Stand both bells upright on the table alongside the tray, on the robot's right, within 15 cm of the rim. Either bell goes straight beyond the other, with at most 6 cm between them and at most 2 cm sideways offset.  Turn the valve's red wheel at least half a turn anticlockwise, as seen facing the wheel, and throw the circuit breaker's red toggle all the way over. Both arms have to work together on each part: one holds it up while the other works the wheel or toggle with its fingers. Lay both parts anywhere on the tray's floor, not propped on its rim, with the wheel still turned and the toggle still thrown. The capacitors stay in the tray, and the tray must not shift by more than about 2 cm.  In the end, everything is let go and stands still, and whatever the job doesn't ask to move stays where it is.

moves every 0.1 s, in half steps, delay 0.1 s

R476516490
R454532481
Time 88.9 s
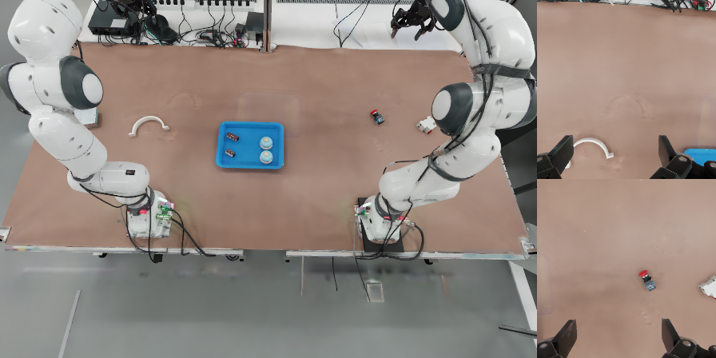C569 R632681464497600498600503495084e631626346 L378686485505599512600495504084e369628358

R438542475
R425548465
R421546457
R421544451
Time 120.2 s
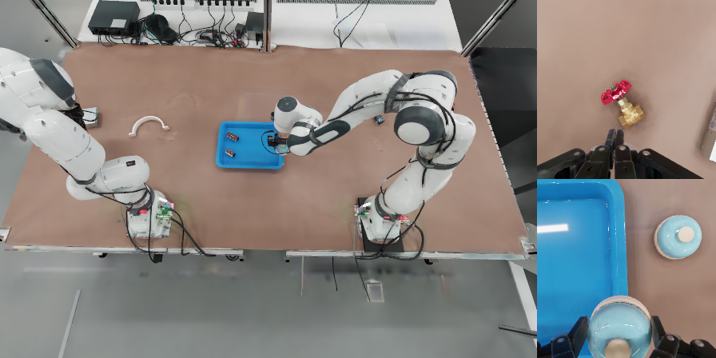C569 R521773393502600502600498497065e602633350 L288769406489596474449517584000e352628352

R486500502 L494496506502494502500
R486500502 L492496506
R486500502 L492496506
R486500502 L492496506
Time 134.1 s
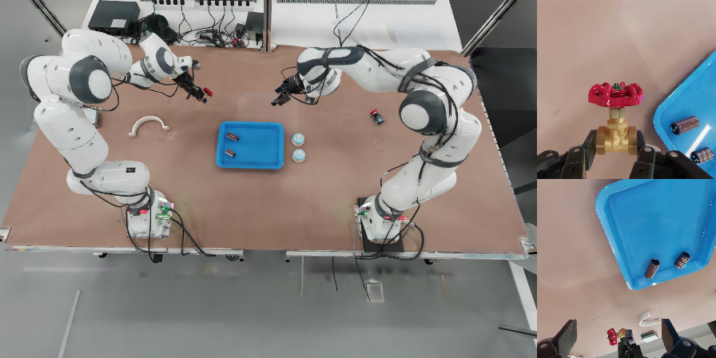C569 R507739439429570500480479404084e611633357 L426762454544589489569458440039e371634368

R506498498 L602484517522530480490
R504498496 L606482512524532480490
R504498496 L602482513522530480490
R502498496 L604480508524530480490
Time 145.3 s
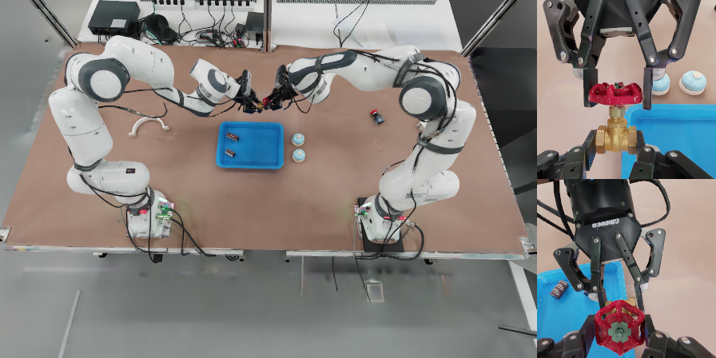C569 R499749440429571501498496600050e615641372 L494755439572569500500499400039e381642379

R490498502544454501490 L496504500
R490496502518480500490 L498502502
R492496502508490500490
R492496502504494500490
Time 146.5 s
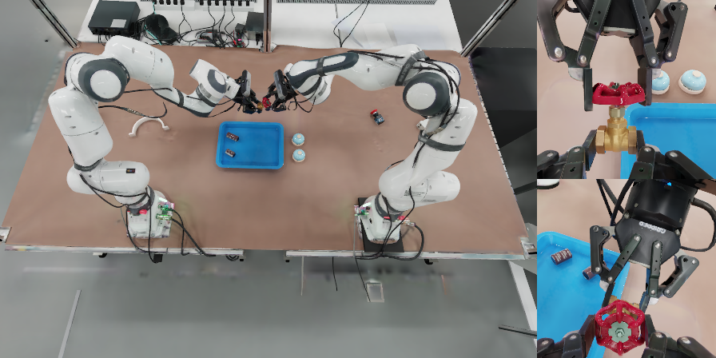C569 R499749440429571501477477595050e617642375 L494756439572570500500499400039e380642379

R494496502
R494496500
R496496500
R496496500
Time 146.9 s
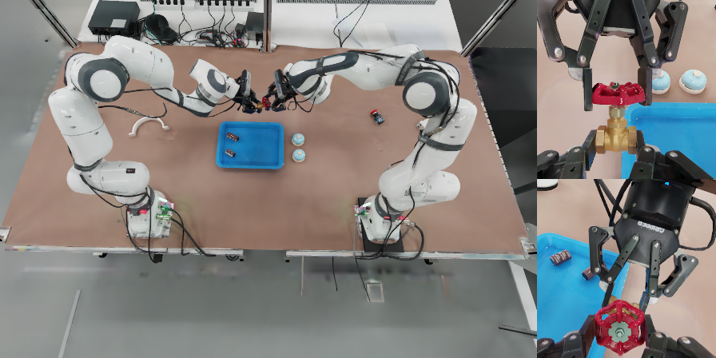C569 R499749440429571501478477595050e617643375 L494756440572570500500500400039e380642379

R496496500
R496496500
R496496500
R496496500
R496496500
R496496498
R496496498
R496496498500500500534
R496496498500500500534
R496496498500500500534
R500498502500500500527 L504500494
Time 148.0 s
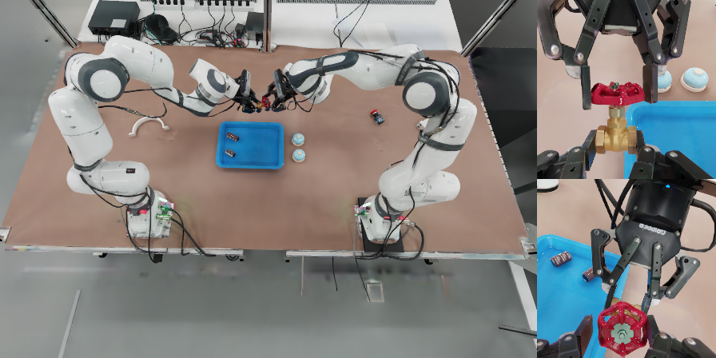C569 R497748439428570499477478595068e617643375 L492756441571570501500502400039e380642379

R510508506502502498516 L514496486
R516512506502502498505 L516492484
R516512506 L516490486
R516512506 L514490488
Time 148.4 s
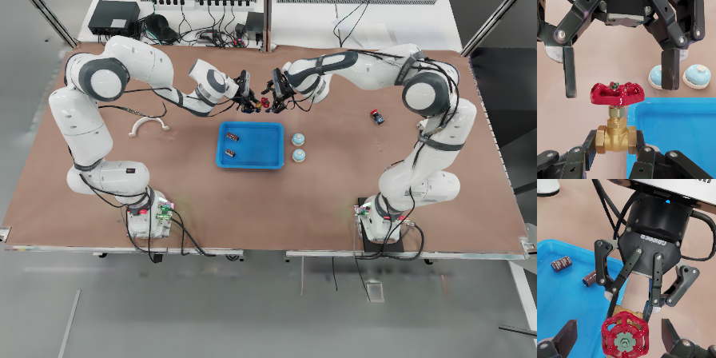C569 R497747439428570500477477595084e617643375 L493757440571570501500501400039e380642379

R514510504 L508494492
R510508500 L504496496
R506506498
R502504498
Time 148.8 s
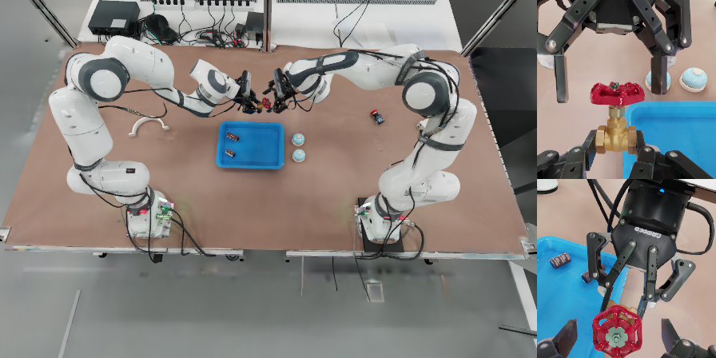C569 R498748440429570500478478595084e617643375 L494756439572570500499500400039e380642379

hold
R520476498
R540454499
R540454497
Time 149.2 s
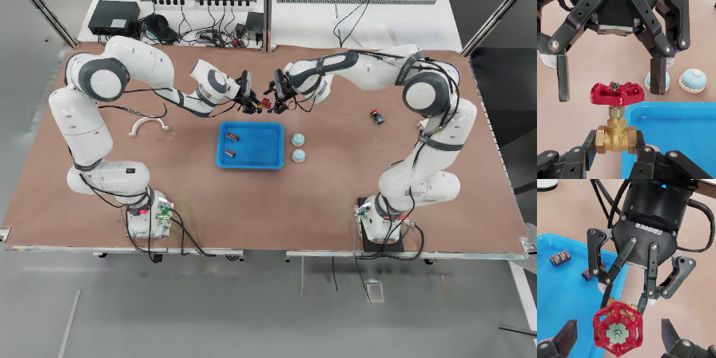C569 R500748441429570501478477595084e618642374 L494756439572570500500500400039e380642379

R562452495498498498500
R574454493
R588456493498498496500
R570464493
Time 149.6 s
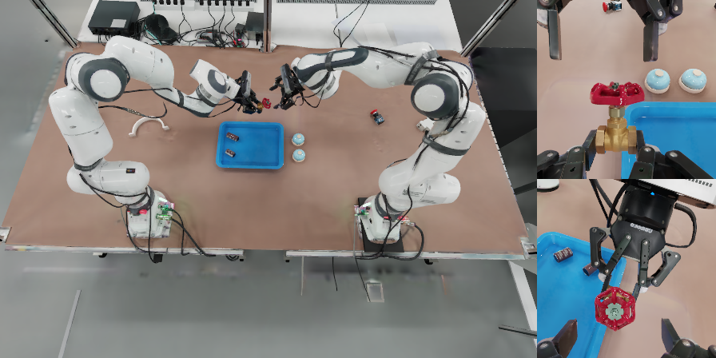C569 R509742442430571501478477595084e622637369 L494756439572570500500500400039e380642379

R574478495500498494500
R576490497500496492500
R584500501500496492500
R572500501500496492500
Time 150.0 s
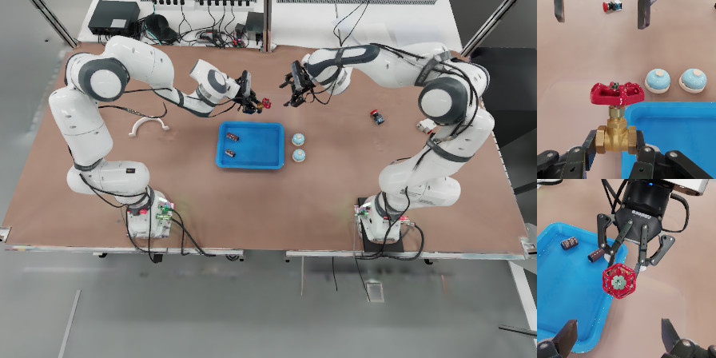C569 R520741443432573501477477595084e624633363 L494756439572570500500500400039e380642379

R578502505500496492500
R582502505500496490500
R592502507502494490500
R576500503502494490500
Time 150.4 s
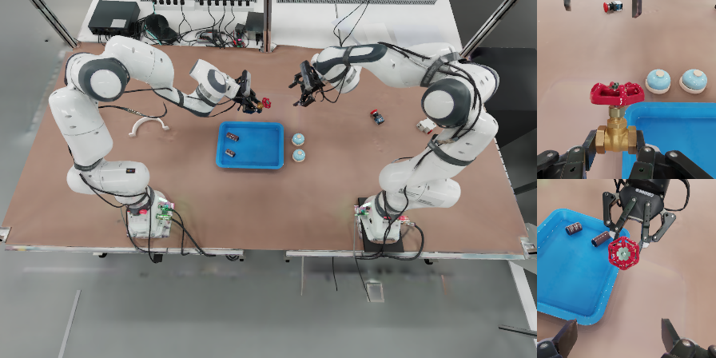C569 R531743446435576502476477594084e626632360 L494756440572570500500499400039e380642379

R580500503502494490500
R584502501502494488500
R594504503502492486500
R578500501500494488500
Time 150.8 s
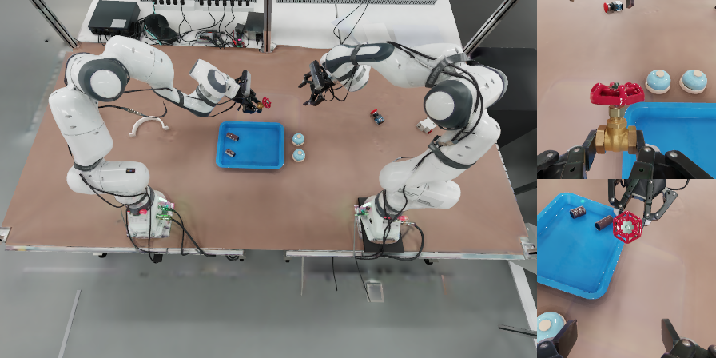C569 R543745448438578502474477594084e627630357 L494756440572570500500499400039e380642379

R580500501500494490500
R584502501500494490500
R594504501502492488500
R578502499500492490500
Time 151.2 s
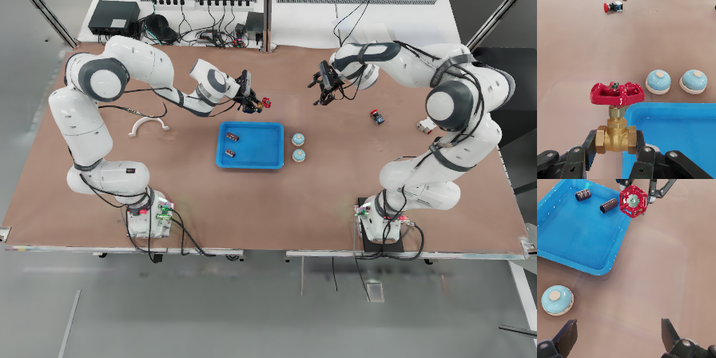C569 R555747449442581502472478594084e629629355 L494756440572570500500500400039e380642379

R580500499500494488500
R582500499500494488500
R592502499500492488500
R576500495500492490500
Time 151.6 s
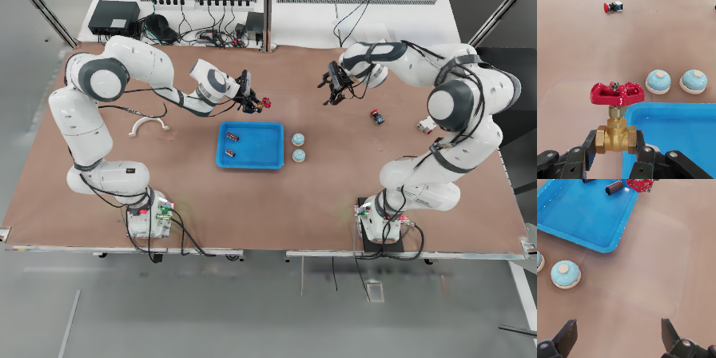C569 R567748451446584502470479593084e630629354 L494756440572570500500500400039e380642379

R580500495500494490500
R584502497500494490500
R592504497500492488500
R576500495500492490500
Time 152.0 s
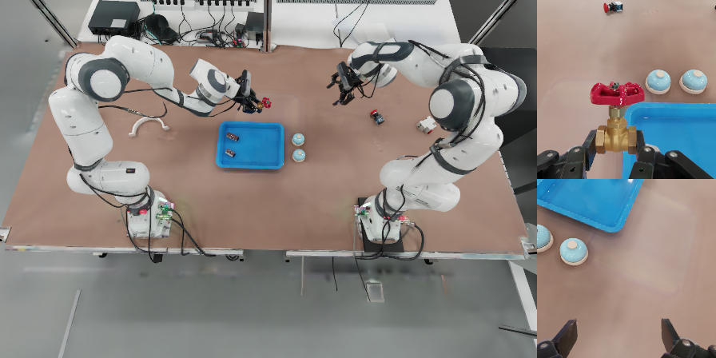C569 R579750452449586502468479593084e632629353 L494756440572570500500500400039e380642379

R578500495500494490500
R582502493500494488500
R594502493500492488500
R576500491500492490500
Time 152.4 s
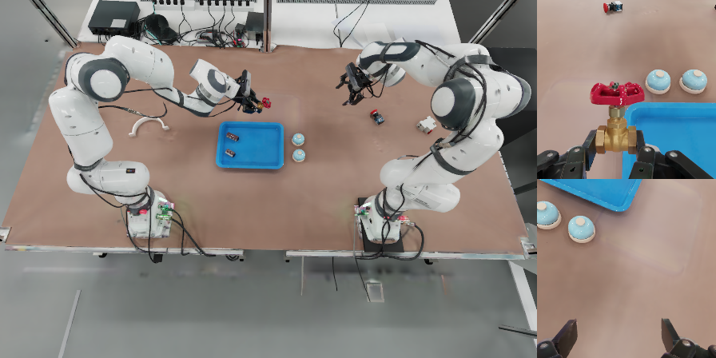C569 R591752453453588502466480592084e633628353 L494756440572570500500500400039e380642379

R580500491498494490500
R584502491498494490500
R592504491498492488500
R576500491500492490500
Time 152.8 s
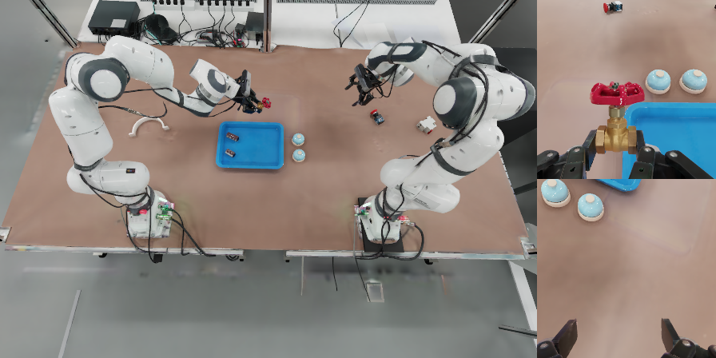C569 R603754453458591502464481591084e635628353 L494756440572570500500500400039e380642379

R578502491500494490500
R580502491498494490500
R592504491498492488500
R576502489498492492500
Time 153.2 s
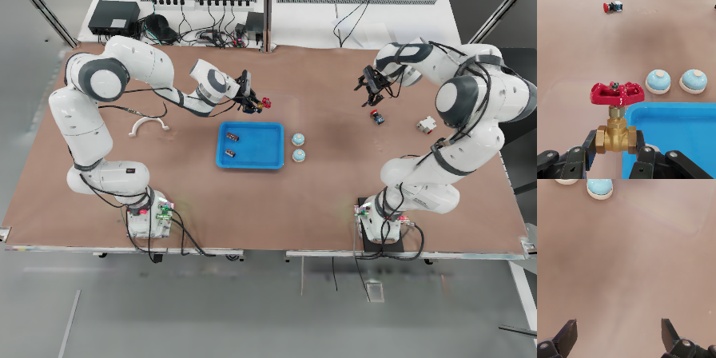C569 R615755453462593502462482591084e637628353 L494756440572570500500500400039e381642379

R578504491498492492500 L492504488500500506490
R580504493498492492500 L484508476500500512490
R590508493498492490500 L476512466500500516490
R572506495498494492500 L476508470500500516490
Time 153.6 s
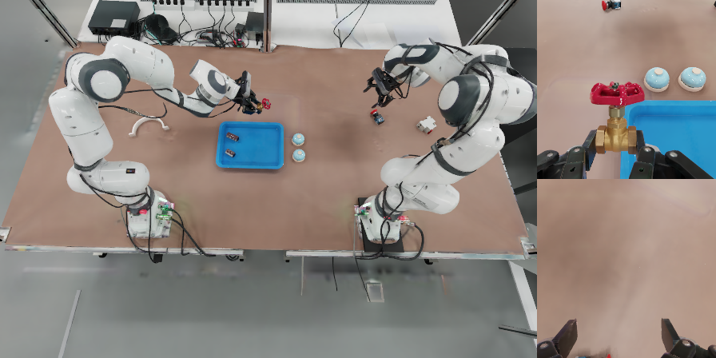C569 R628757453466594502460484590084e639629352 L493757438570571499499500400039e381641377

R576508495496494492500 L469510464500500522490
R578510497496494492500 L461512461500500526490
R588512497496492492500 L457516455500500530490
R572510501498494494500 L463514461500500524490
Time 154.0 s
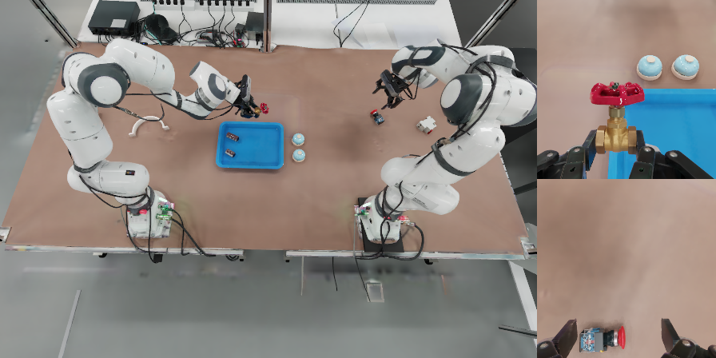C569 R639758451472596502458486590084e641629352 L489759432563578499499500400039e384638372

R576512503498494494500 L461516459500500526490
R580514505496492494500 L459518457502500526490
R592518507496492492500 L455524451500500530490
R576516509498494494500 L463518459500500524490
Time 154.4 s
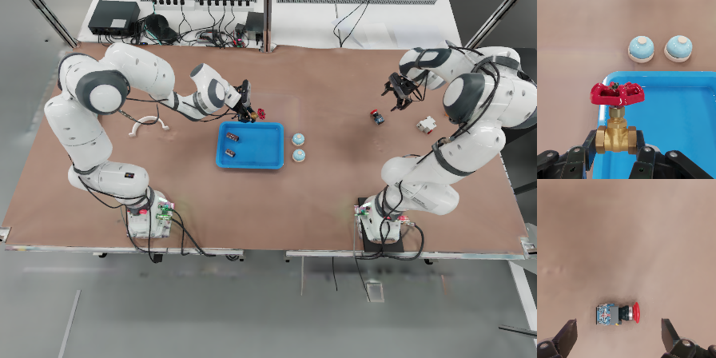C569 R651759450476597502456487589084e643629352 L485761427554584500500500400039e386634366

R578518509498494496500 L463526459500500524490
R582520509498492494500 L463536457502500526490
R594520509498492492500 L459548455502502528490
R578518511498494494500 L467540462502500524490
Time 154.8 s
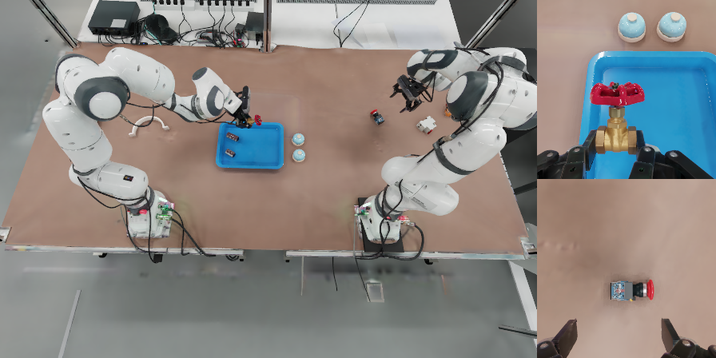C569 R663761448480598501455489588084e646630353 L480765421544590499500500400039e388633362

R582520511498494494500 L476546472502500518490
R586520509498494492500 L482550480504500514490
R598522507498494490500 L484560484504502512490
R582520509498494492500 L492556488504502510490
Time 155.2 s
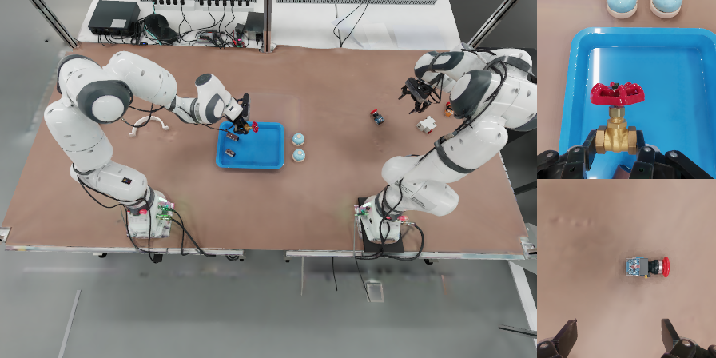C569 R674762447484599501453491588084e649631354 L476770417537593499500499400039e390633361

R584522509500494494500 L500558494502502506490
R588522509500494492500 L506560498
R600524507500494490500 L508564500
R584522507498494492500 L510558502
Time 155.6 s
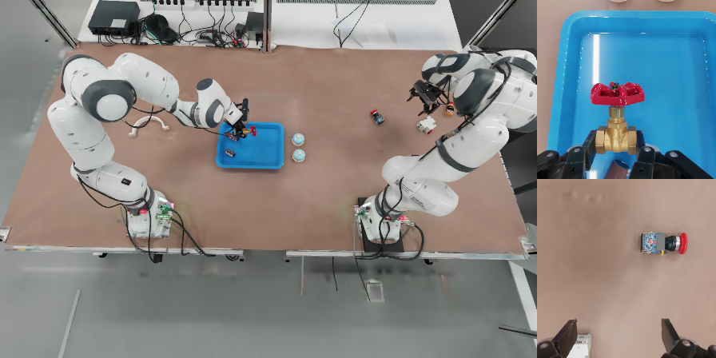C569 R686764446488599501452493587084e652632355 L474776415535594499500499400039e391634363

R586522505498494492500 L512554502
R590524505498494492500 L514550502
R600524505498492490500 L514548504
R584524505498494492500e548526517 L516542504
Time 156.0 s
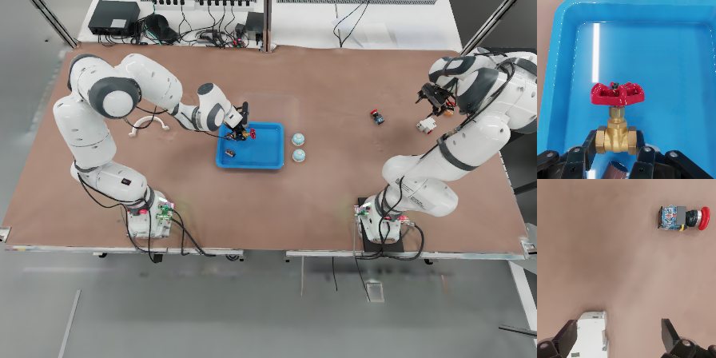C569 R698765445492600501450495587084e656634357 L473781415535594500501499400039e392637367

R588528505498494492500e552530517 L518540504
R590532503498494492500 L518538506
R592532503500494492500 L520538506
R578530507500494494500 L520534506
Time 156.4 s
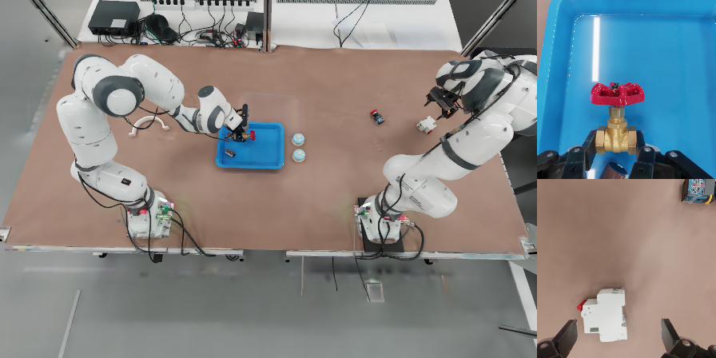C569 R710768443496600501449498586084e661636357 L473784415534594500502499400039e393638369

R562540509498496496500 L522532506504504500490
R548546509498496496500 L522530508504506500490
R538550511498496496500 L522528506504506500490
R534548510498496496500e544534515 L522526506
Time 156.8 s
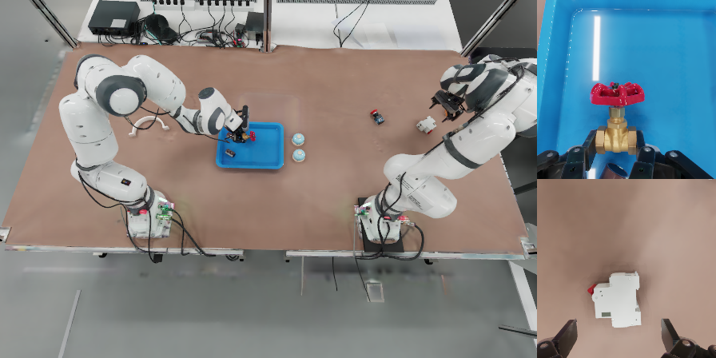C569 R716772442498600501448498586084e665639358 L473786415534594500501500400039e394639370

R530542510498496496500e544532511 L522526506
R528536510 L520524506
R524530512 L520524506
R522528514 L520524506
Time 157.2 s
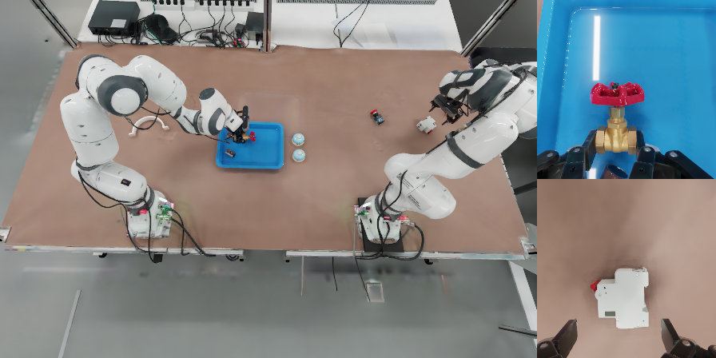C569 R719776441499600501446499584084e668641359 L473787415534594500501500400039e395640370

R520528514 L520524506
R518528514 L522524506
R516524514 L522522506
R516520512e526520506 L522522506
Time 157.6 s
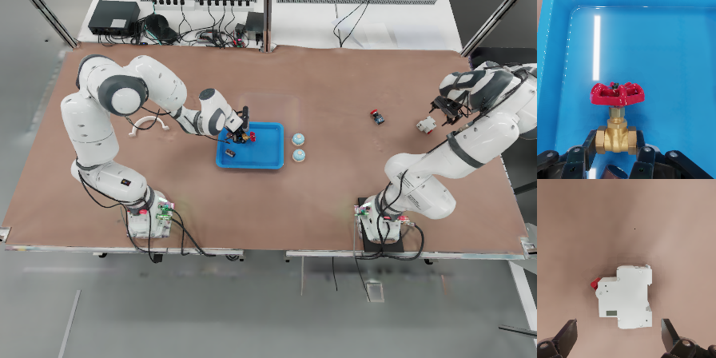C569 R720778441499600501446499584084e670642359 L473787415534594500501500400039e395640371

R514516512e524518506 L522520504
R512512512 L520520504
R512512512 L518520504
R512512512 L514516502
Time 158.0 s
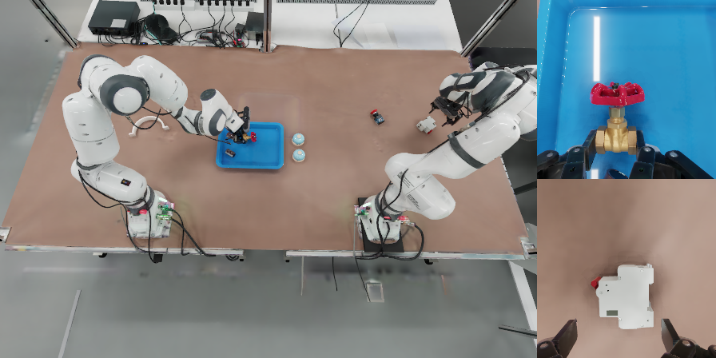C569 R720779441499600501446499584084e671643360 L474789415534594501499501400039e395641372

R508512512 L510508502
R504510508 L504500500
R500500500 L500500500
R500500500
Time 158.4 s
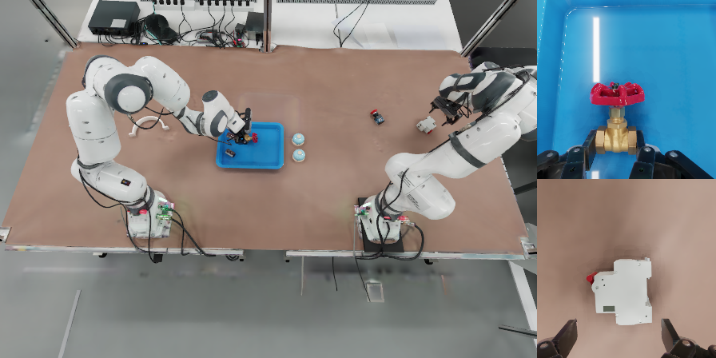C569 R721781443500600501447499585084e673645360 L476790416534594500499501400039e396643374

R500496498
R498496496
R496496494
R496496494
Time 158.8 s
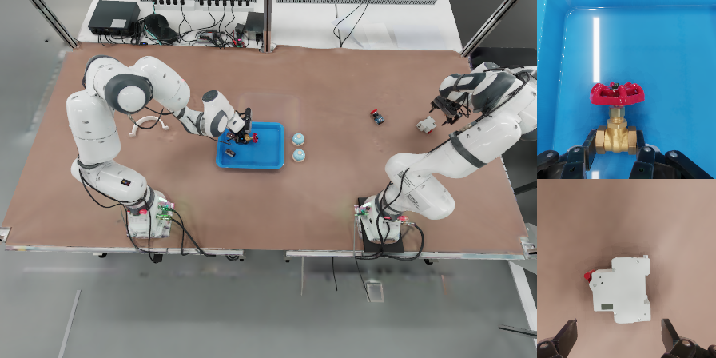C569 R722781444500600501447499585084e673645361 L476790416534594500499501400039e396643374

R496494494
R496494494 L498500500500500500527
R496494494 L498500500500500500527
R498494494 L498500500500500500527
R498494494 L498500498500500500520
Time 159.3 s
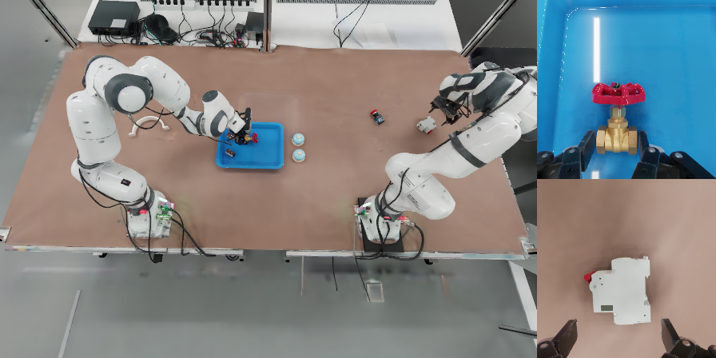C569 R721781444499600501447499585084e673645361 L476790416535594501499501400057e396643374

R500494496 L498500498500500500508
R500494496
R500494496
R500494496
R500496496
R498496496
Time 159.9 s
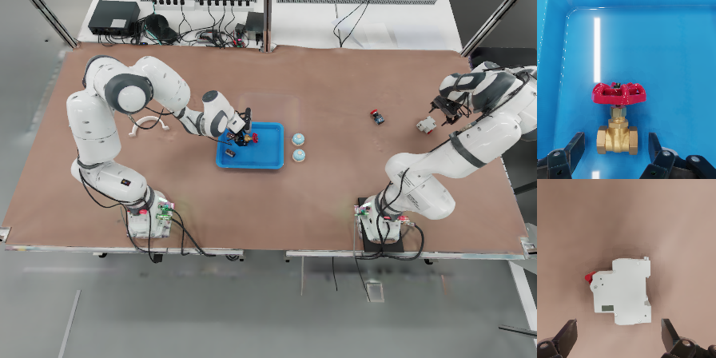C569 R721780443499600500447499585084e673645361 L476791416535594501499501400065e396643374

R498498496
R498500496
R490514494500498500500 L488472498
R484526492498496498500 L478446496
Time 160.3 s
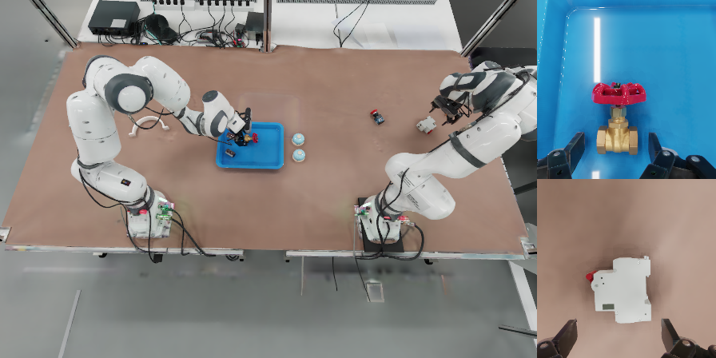C569 R721780443500600500447500585084e673645360 L476790416535594501499501400065e396642373

R484532494 L470418498
R486532498 L460394497
R492532506 L452382495
R498534508e518516506 L458380503
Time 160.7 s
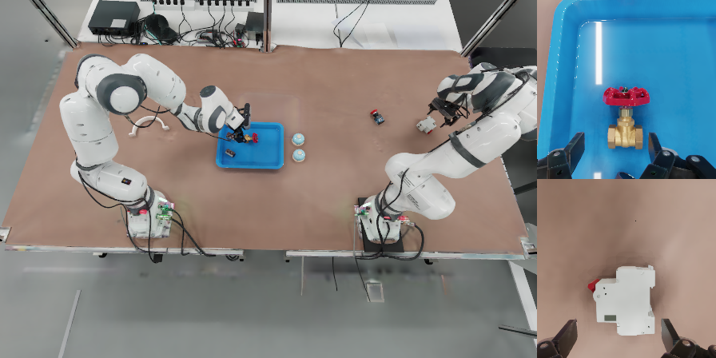C569 R719782441500600498445502584084e673645361 L475781418536593501499502400065e392638368

R502536510e522520506 L468384508
R500538512 L478390516
R498540514506502502500 L494400526
R500538514506502502500 L509408538
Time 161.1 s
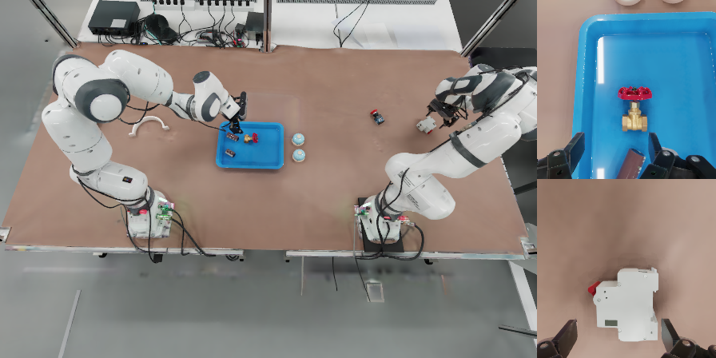C569 R719785441501600497445503584084e674646361 L472766421535594502499502400065e387631359

R500536514506502502500 L519416548
R502532514506500502500 L515436542
R502530516506500502500 L513446540
R502528516506500502500 L508454534
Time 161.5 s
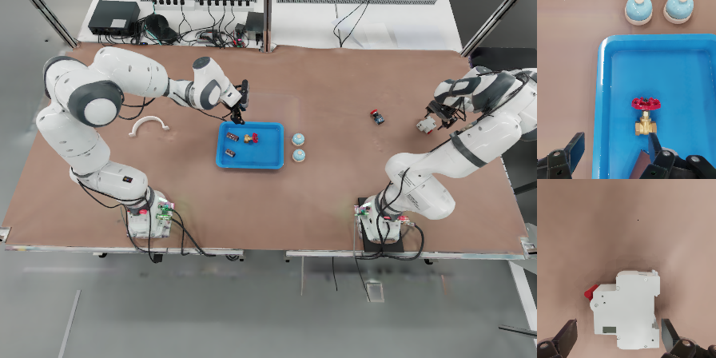C569 R719787441500600497445503584084e675647362 L475756427535593502499502400065e386630356

R502528516506500500500 L506458532
R504528516506500500500 L506462528
R504526516506502500500e526520500 L504468524
R504526516506502502500e526520500 L504472520
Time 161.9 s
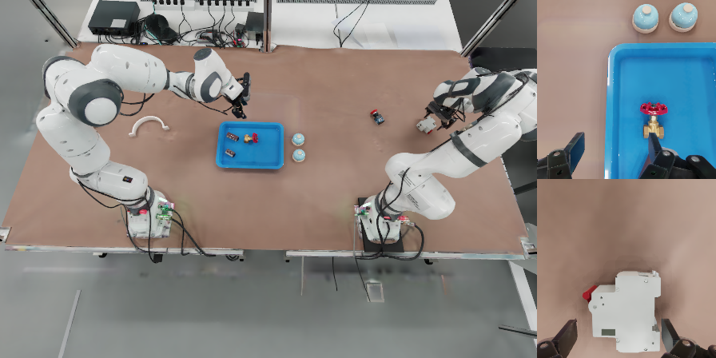C569 R719788441501600497445503583084e676647362 L477751431535593502499502400065e385630356

R502524516506502502500 L502476518
R502524516506502502500 L502478518
R502522518506500502500 L502478518
R500522520506500502500 L502480518
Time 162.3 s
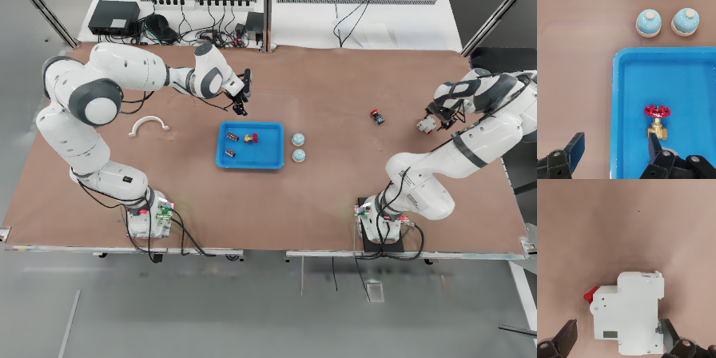C569 R719789440501600497445503584084e677648361 L478748433535594502499502400065e385630356

R500522520506500502500 L502484514
R502522520506500502500 L500488512
R502520516506502502500 L498494508
R504514512 L498496508
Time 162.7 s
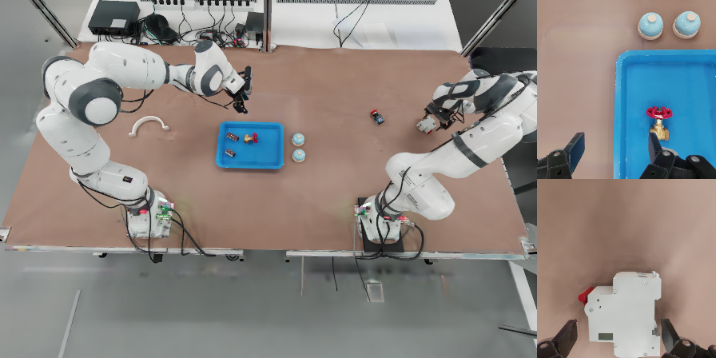C569 R719791442500600499445501584084e678649362 L478747434535593502500503400065e385630356

R504506508 L498496506
R504500506 L498496506
R502496502 L498496506
R500494500 L500498506
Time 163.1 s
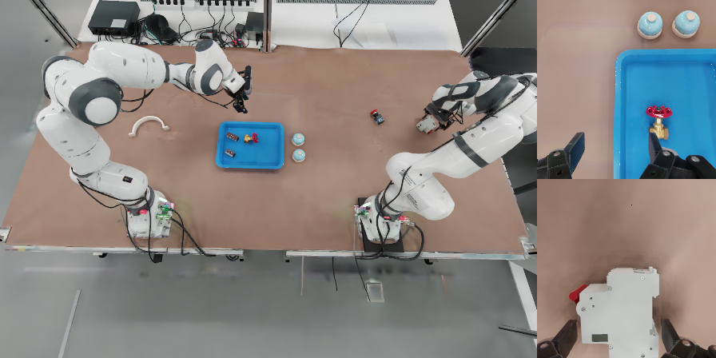C569 R720792443500600500446500584084e679650362 L478746434535594501499502400065e385630357

R498496498
R498498496
R498498496
R498498494
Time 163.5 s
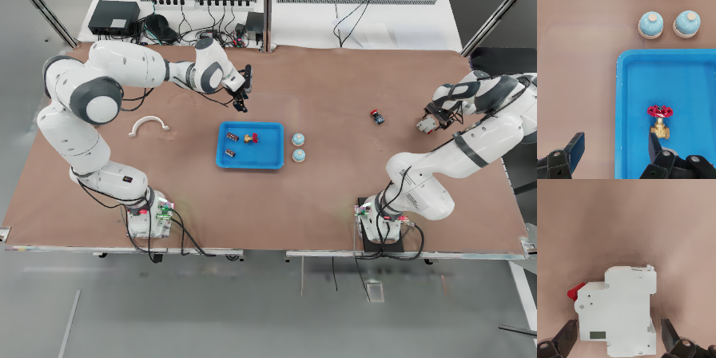C569 R720792443500600500446500584084e679651362 L478746435535594501499501400065e385630357

R498498494
R498498494
R498498494
R498498494498500500460
R498498494498500500460
R498498494498500500460
